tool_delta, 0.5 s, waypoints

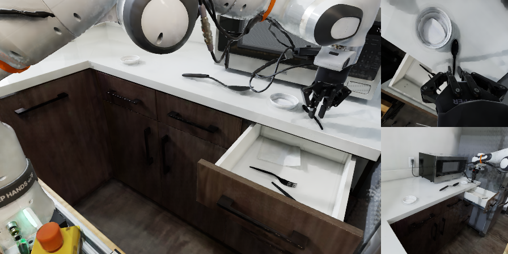R 383 371 651, 1 100 7, 100 -1 3, 25. Camera 398, 1 55 84, 100 -1 0

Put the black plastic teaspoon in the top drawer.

R505503516503506501501
